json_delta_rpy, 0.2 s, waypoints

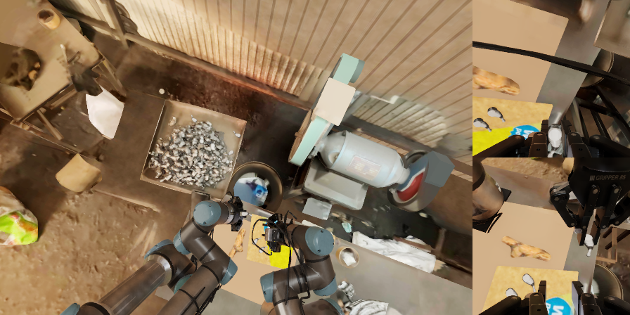R 295 8 157, -11 40 -91, 95 31 2, 34. L 318 113 112, 15 -37 -92, 93 37 0, 18. Camera 301 143 1234, 20 7 -98, 38 -92 1

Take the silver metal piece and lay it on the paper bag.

{"right": {"position": {"x": -1.7, "y": 6.5, "z": -16.5}, "rotation": {"roll": 0.0, "pitch": -0.1, "yaw": 0.0}}, "left": {"position": {"x": -33.7, "y": -58.1, "z": -1.8}, "rotation": {"roll": -0.8, "pitch": -0.2, "yaw": 0.5}, "grip": 0.00}}
